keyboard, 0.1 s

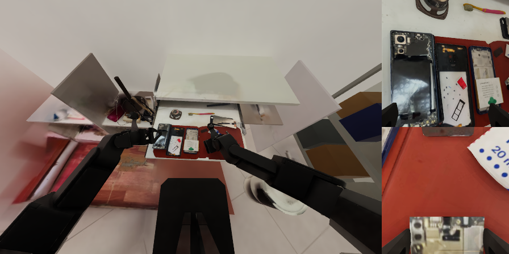R 120 577 218, -13 94 31, 93 1 37, 66. L -181 467 229, 48 70 52, 87 -47 -17, 83. Base. Camera 593, 0 87 50, 100 0 0

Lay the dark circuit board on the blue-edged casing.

R> r5 w1 x41
